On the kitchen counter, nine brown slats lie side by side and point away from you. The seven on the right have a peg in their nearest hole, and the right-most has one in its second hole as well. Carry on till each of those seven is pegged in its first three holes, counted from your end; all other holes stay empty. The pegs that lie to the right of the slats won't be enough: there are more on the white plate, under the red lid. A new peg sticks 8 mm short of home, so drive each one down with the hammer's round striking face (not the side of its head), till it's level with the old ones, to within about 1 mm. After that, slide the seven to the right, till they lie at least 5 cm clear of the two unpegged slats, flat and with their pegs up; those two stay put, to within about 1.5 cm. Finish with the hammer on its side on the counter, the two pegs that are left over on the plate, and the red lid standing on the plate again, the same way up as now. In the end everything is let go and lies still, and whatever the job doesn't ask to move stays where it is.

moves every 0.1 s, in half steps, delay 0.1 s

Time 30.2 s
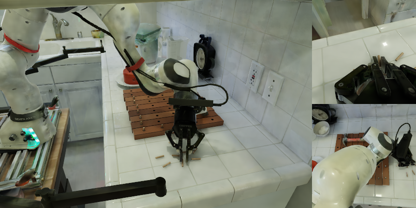C530 R523620367495561421400500507014e434505424

R498502501501502502489
hold
R498500504
R498500504
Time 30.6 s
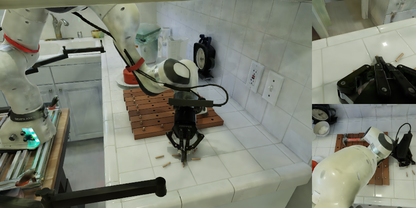C530 R523620367495561421400500507004e434504424

R498490504
R498478504
R490448516510498502497
R481420528519496505497
R466396550533490506497
R451378567543486509497
R434392581549484510497
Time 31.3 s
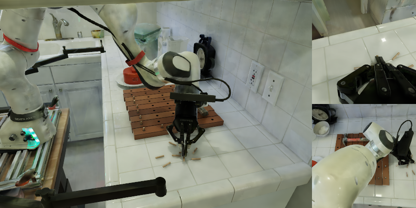C530 R522614370494568427400498506004e430500423

R424412587552482510497
R431442568539484507497
R430464569539484507497
R428478573542484507497
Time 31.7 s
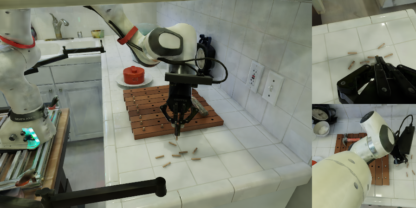C530 R517603381494583445400493500004e417490421

R440484559531486506497
R440478563533484506497
R438476573539482507497
R435476585547482508497
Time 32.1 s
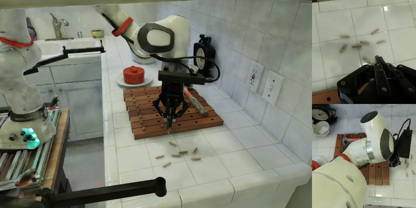C530 R510604390493592461401490494004e411486421

R433472589549480507497
R436472590551480506497
R437474591551480506497
R440476592550480508497
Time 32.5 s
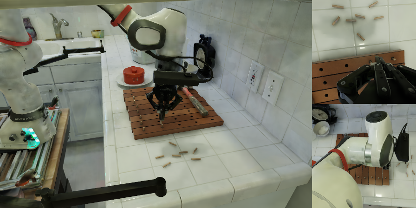C530 R504603403491599485402489484004e405483421

R441478593550478508497
R443478595550478511497
R444478596552478510497
R448478598552478510497
